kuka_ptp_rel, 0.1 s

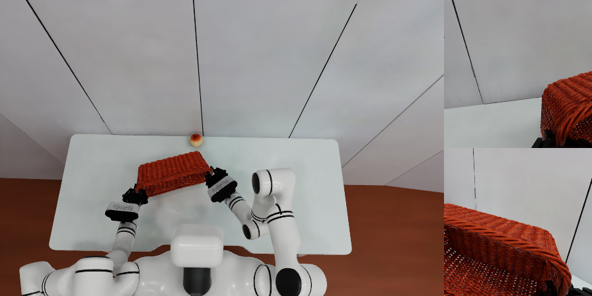R joints 93 104 -36 107 -14 -80 -27, 393 -15 166, 73 47 -50, 60 -79 13, 15. L joints 7 -83 162 124 55 -67 -90, 320 249 172, 87 2 -49, -5 -99 -12, 11. Camera -12 -43 1368, 38 -1 -92, 2 -100 2

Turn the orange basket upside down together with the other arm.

R: PTP_REL {A1 -3.31, A2 3.18, A3 -1.39, A4 -3.46, A5 -1.07, A6 -4.27, A7 -0.91}
R: GRIP(0.0)
L: PTP_REL {A1 3.40, A2 -2.67, A3 -0.60, A4 -5.35, A5 8.45, A6 2.08, A7 -4.12}
L: GRIP(0.0)
